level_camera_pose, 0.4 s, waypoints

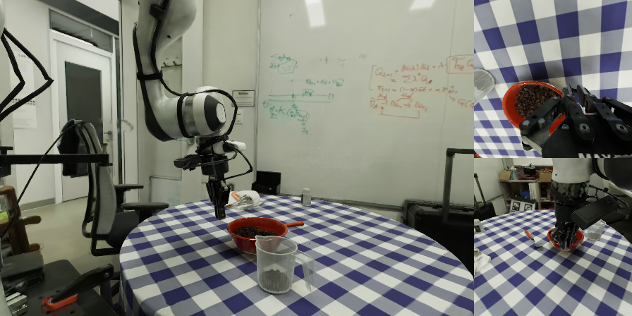R -42 221 675, 12 99 -4, -43 9 90, 16. Camera 298, 0 9 100, 100 -2 0
R489555419512599496457509590016

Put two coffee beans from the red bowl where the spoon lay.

R485563418519598494457513589000
